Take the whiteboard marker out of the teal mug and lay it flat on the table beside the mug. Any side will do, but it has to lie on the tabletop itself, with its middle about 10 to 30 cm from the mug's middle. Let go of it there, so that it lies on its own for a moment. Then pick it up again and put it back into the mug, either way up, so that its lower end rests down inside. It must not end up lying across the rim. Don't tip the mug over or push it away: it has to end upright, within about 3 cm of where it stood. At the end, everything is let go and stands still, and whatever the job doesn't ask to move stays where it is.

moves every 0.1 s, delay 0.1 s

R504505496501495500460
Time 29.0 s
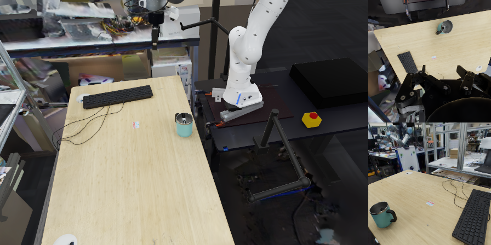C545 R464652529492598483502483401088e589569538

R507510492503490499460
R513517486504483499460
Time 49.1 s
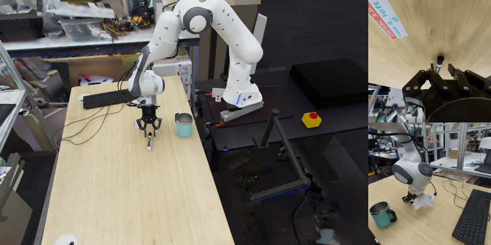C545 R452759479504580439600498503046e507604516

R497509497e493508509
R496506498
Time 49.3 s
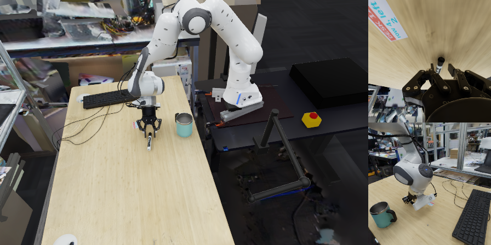C545 R452760478504579439600497503046e506605517

R497504500
R497502500
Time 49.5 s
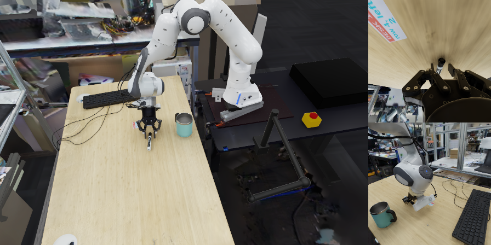C545 R452760478503578438600497502046e505606518

R498501499
R498501499
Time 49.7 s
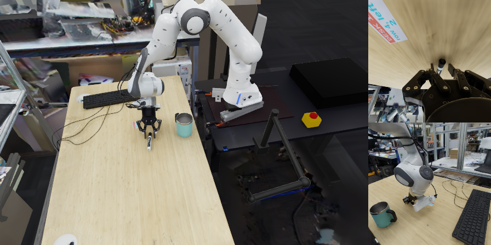C545 R452761478503578438600498502046e505606518

hold
hold
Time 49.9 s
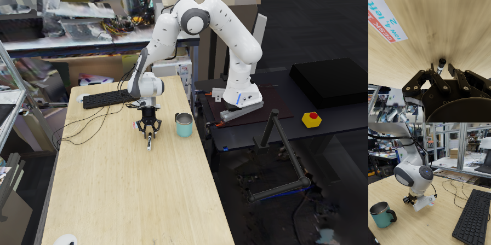C545 R451761478503579438600498503046e505606518

hold
hold
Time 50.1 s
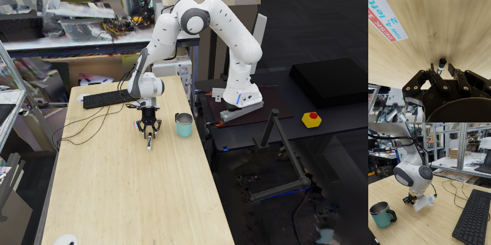C545 R451761478503579438600499503046e505606518

R500500500500500501460
R500500500500500500460
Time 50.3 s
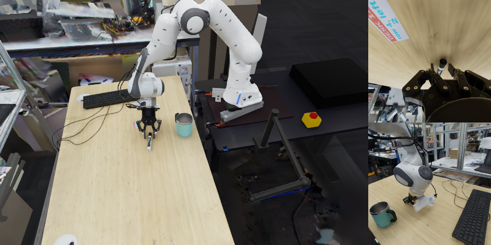C545 R451761478502579438600500503043e505606518

R501500500500500500460
R502500500500500500466
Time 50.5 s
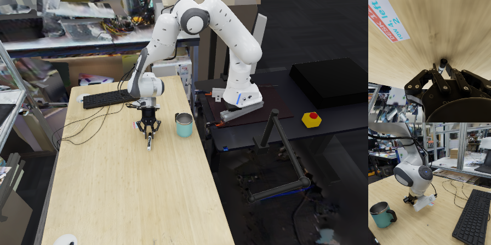C545 R451761478501579438600500502025e505606518

R502500500500500500476
R502501501500500500483
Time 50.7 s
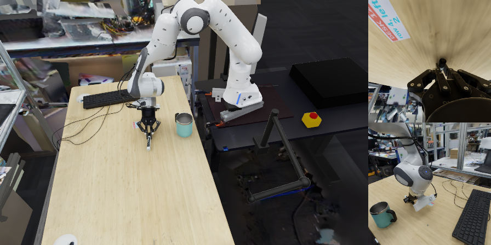C545 R451761478501579438600500502016e505606518

R502501501500500500484
R502501501500500500484
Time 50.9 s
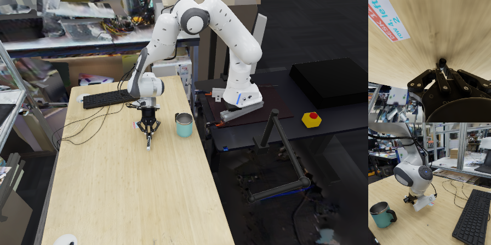C545 R451761478501578438600500502016e505606518

R502501501
R502501501
R502501501
R502501501
R503491501
R503481501501500499490
R506462503505501499490
R508444504510502498490
R515427506516503498490
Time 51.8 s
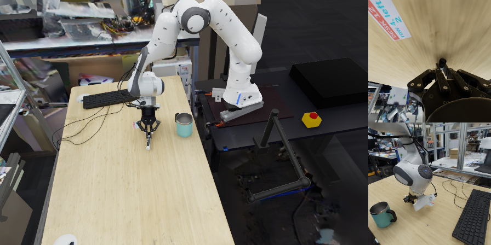C545 R450758479501579439600500502016e506604518

R522415506520504497490
R522431504516503498490
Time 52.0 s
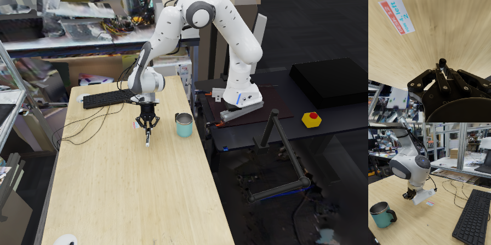C545 R450748480501585448600499501016e514595516

R530432508517505497490
R535434515520506497490
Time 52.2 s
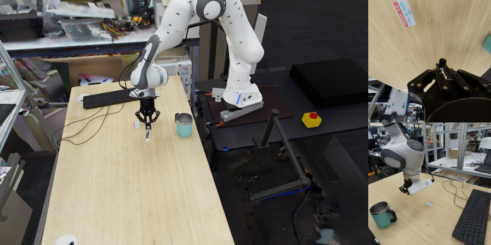C545 R453738479500589454600499500016e522588515

R541436522524507496490
R545433520525508497490
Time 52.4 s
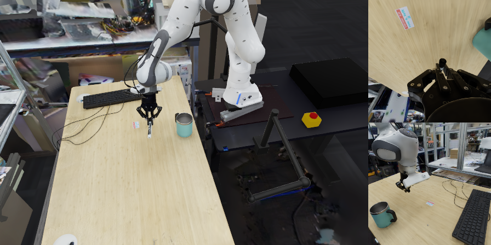C545 R456731483502594466600497498016e530582515

R551438519524509498490
R555444521524510498490
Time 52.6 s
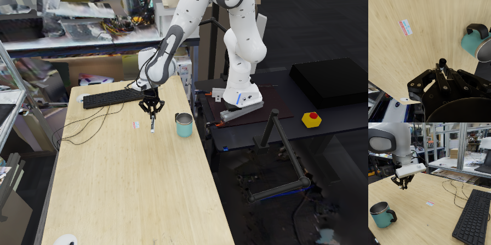C545 R461722485503598479600496496016e540576517

R557457523523510498490
R558466526521509498490
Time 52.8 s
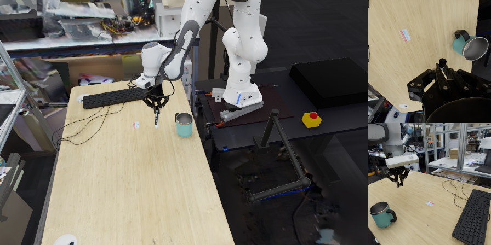C545 R468716487502600492600497492016e548572521

R548476523517508498490
R546482524517508498490
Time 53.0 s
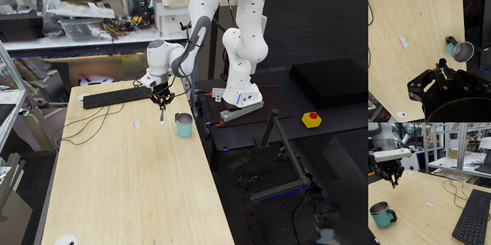C545 R475712490503600501599497489016e554570524

R547487524518508498490
R543490523517507499490
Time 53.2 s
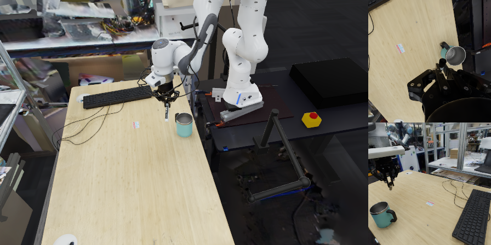C545 R480711492504600507599497487016e558569526

R542492523517507500490
R538493523516507500490
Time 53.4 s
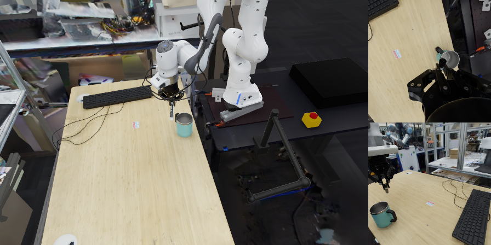C545 R487711494506598517599497485016e561568528

R534493523515507500490
R528493521513506501490
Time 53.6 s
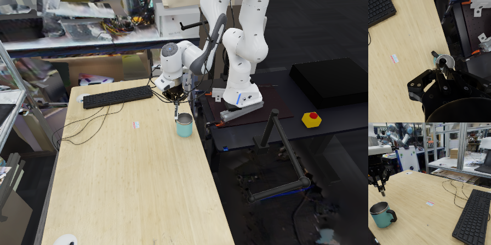C545 R493712496507597523598497483016e563568528

R519493518510505501490
R516493517509504502490
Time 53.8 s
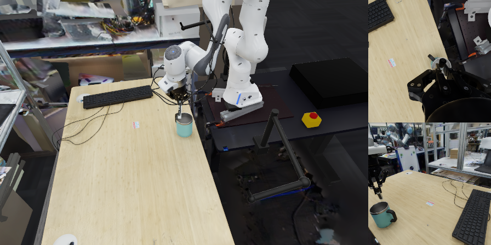C545 R495712498508596526598497482016e564568528

R513493517508504502490
R512492516508504502490
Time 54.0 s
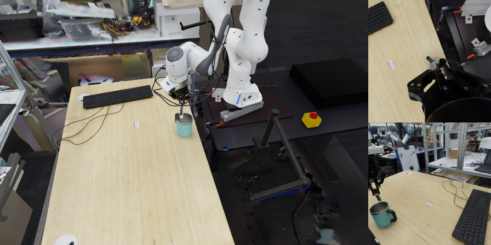C545 R498712499508595530598497481016e565567528

R511492515507504502490
R511492515507504502490
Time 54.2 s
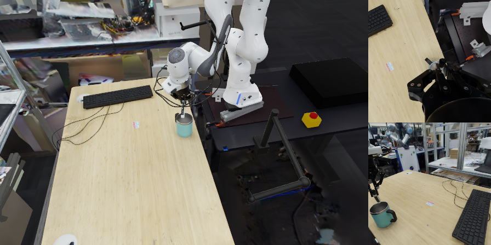C545 R499712499509595531598497481016e565567528

R510492515507504502490
R510492515508504502490
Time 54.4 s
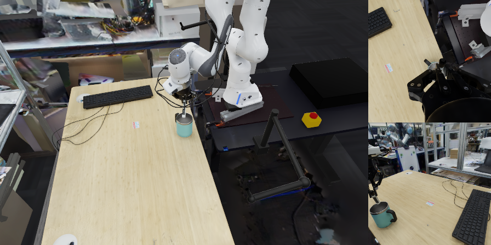C545 R501712500509594533598497480016e565567528

R507492513506504502490
R504492511505503503490
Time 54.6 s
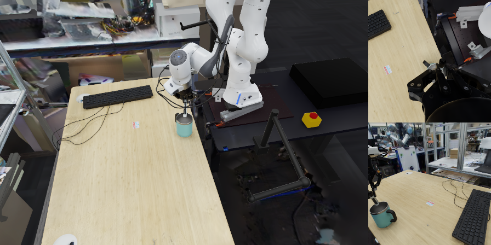C545 R502712501510593535598497479016e566567528

R502491511504503503490
R501491511504503503490
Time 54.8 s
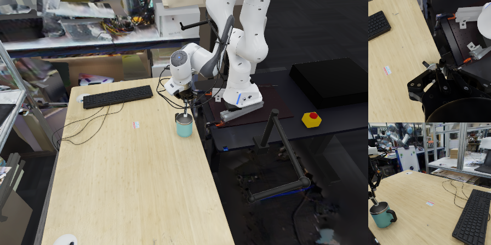C545 R503712501510593535598498479016e566567528

R501491510504503503490
R501491510504503503490
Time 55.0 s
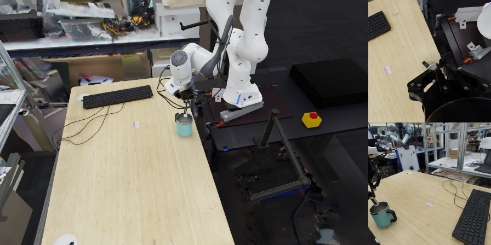C545 R503712501510593535598498479016e566567529

R501492508503502502490
R501495505
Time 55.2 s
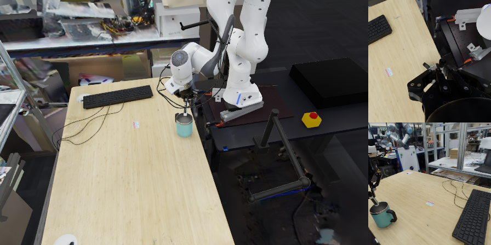C545 R503711503509592537597500477016e567567529

R500497503
hold
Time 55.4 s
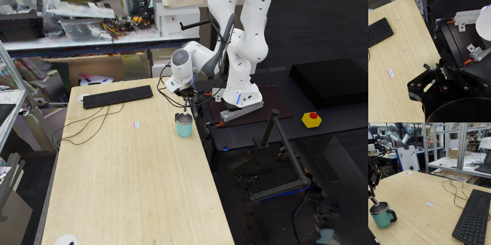C545 R503710504508592538597501477016e568567530

hold
hold
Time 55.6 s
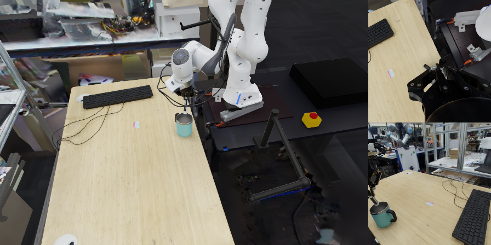C545 R503710504508592538597501477016e568567530

hold
hold
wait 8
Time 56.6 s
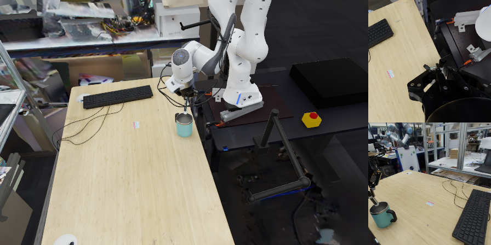C545 R503710504509592538597501477016e568567530

hold
R498500499
R498500498
R498509495
R497518492
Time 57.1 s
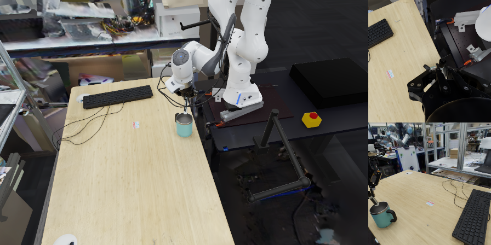C545 R503710504509592538597500477016e568567530

R496532488
R495543484
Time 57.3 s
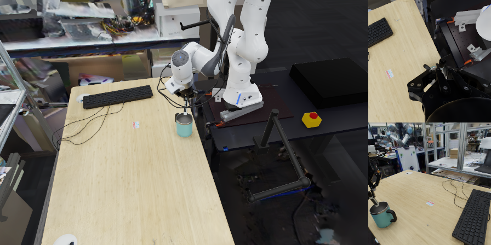C545 R503713503509592538597500477016e565567528

R496537486
R496541485
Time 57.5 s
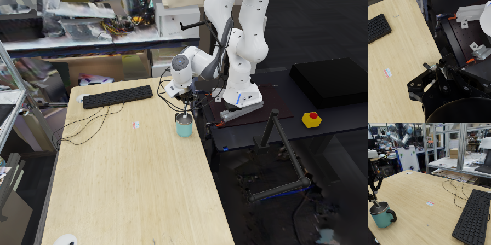C545 R502719501509592538597500478016e560568524

R495543483
R495536484
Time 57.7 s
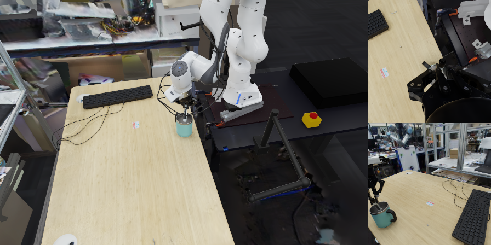C545 R502724500509592538597500478016e554570520

R496536486
R496537487
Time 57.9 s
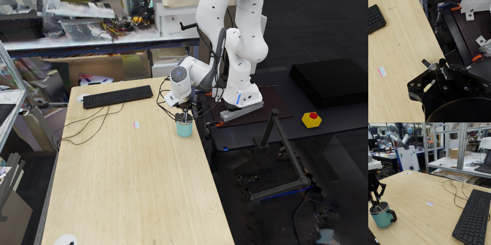C545 R501728499509592538597500478016e551572517

R497534488
R498531490
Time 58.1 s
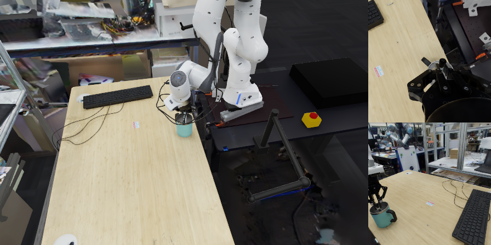C545 R501734497509592538597500478016e545574513

R499522492
R499514493
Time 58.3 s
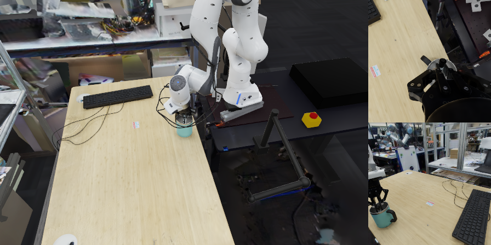C545 R501738497510592539597499478016e542576511

R499508494
R500504494
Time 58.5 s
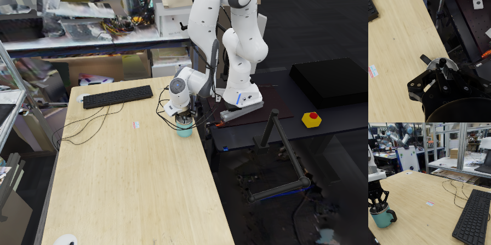C545 R500739496510592539597499478016e540578510

R500502495499501502514
R501501495499501502514
